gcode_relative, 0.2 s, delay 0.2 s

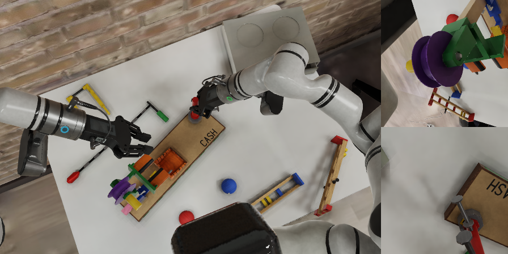R 393 -104 122, 27 41 -87, -83 56 1, 16. L 306 46 281, -39 -67 -63, 91 -15 -39, 24. Camera 116 27 990, 25 -11 -96, -39 -92 0

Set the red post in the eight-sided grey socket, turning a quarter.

T1 G91 G1 X-0.1 Y0.1 Z0.0 A-0.1 B-0.1 C-8.1 S0.0
T2 G91 G1 X0.0 Y0.0 Z0.0 A0.0 B0.0 C0.0 S24.0
